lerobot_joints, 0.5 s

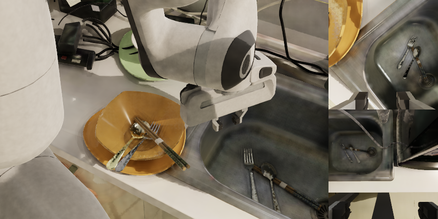R joints -1 -43 -1 -156 0 116 44, 330 -260 354, 5 1 -100, -2 -100 -1, 78. L joints -15 7 1 -149 -19 152 -4, 411 144 116, -8 -14 -99, 79 -61 2, 32. Camera -117 7 733, 59 32 -74, 49 -87 1
{"right_j1.pos": -0.9, "right_j2.pos": -43.2, "right_j3.pos": -0.9, "right_j4.pos": -155.9, "right_j5.pos": 0.1, "right_j6.pos": 115.8, "right_j7.pos": 44.5, "right_grip.pos": 100, "left_j1.pos": -14.8, "left_j2.pos": 6.8, "left_j3.pos": 1.4, "left_j4.pos": -149.3, "left_j5.pos": -19.3, "left_j6.pos": 151.6, "left_j7.pos": -3.7, "left_grip.pos": 41}

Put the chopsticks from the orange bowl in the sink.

{"right_j1.pos": -0.9, "right_j2.pos": -43.2, "right_j3.pos": -0.9, "right_j4.pos": -155.9, "right_j5.pos": 0.1, "right_j6.pos": 115.8, "right_j7.pos": 44.5, "right_grip.pos": 100, "left_j1.pos": -10.0, "left_j2.pos": -8.1, "left_j3.pos": 3.5, "left_j4.pos": -162.6, "left_j5.pos": -22.0, "left_j6.pos": 147.5, "left_j7.pos": -2.2, "left_grip.pos": 41}
